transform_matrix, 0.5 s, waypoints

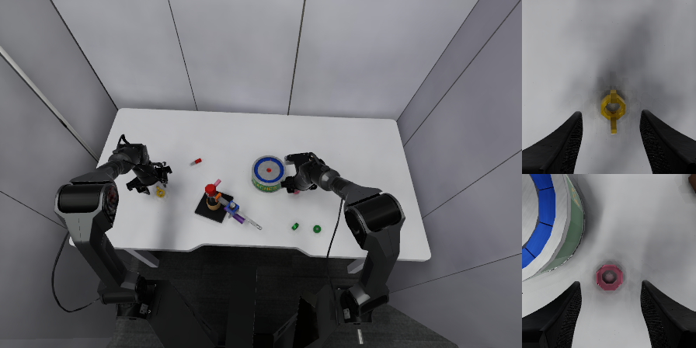R 371 -163 48, 26 5 -96, 19 -98 0, 51. L 350 335 49, 1 1 -100, 51 -86 0, 49. Camera -89 -22 936, 50 -1 -87, 2 -100 2
right matrix: 0.947 0.194 0.257 0.371 0.187 -0.981 0.053 -0.163 0.262 -0.002 -0.965 0.048; gripper: 0.051
left matrix: 0.862 0.507 0.013 0.350 0.507 -0.862 0.008 0.335 0.016 -0.001 -1.000 0.049; gripper: 0.049

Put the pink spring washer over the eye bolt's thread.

right matrix: 0.969 0.192 0.156 0.378 0.190 -0.981 0.028 -0.157 0.158 0.003 -0.987 0.022; gripper: 0.052
left matrix: 0.865 0.501 0.011 0.350 0.501 -0.865 0.009 0.333 0.014 -0.002 -1.000 0.049
